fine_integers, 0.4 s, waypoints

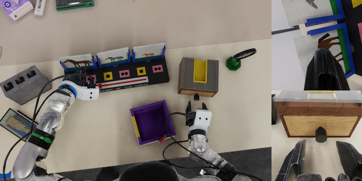R 263 -217 34, 92 -19 -34, -20 -98 0, 43. L 404 153 116, 79 -37 -50, -44 23 -87, 0. Camera 70 17 958, 28 -3 -96, -11 -99 0
26320,-21687,3385,24663,-2509,17339,4279,40353,15303,11601,-12321,19762,-11282,0

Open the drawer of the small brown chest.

28490,-22246,2605,24674,-2580,17339,4378,40037,15401,11759,-12481,19768,-11347,0
